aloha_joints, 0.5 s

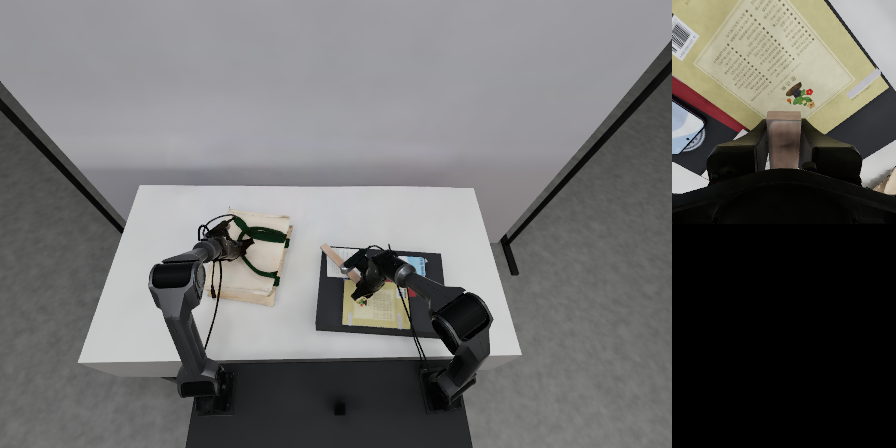R joints 27 104 -59 6 46 -13, 273 -113 137, 7 9 -99, -66 76 2, 24. L joints 2 120 -63 -14 13 -9, 438 311 66, 42 -7 -90, -37 90 -24, 15. Camera -120 10 1145, 53 -3 -85, -1 -100 3
[0.036, 2.089, -1.099, -0.244, 0.223, -0.157, 0.16, 0.473, 1.807, -1.038, 0.096, 0.806, -0.236, 0.25]

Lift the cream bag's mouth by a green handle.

[0.017, 2.065, -1.095, -0.204, 0.249, -0.212, 0.00, 0.259, 1.588, -0.739, 0.080, 0.776, -0.154, 0.00]
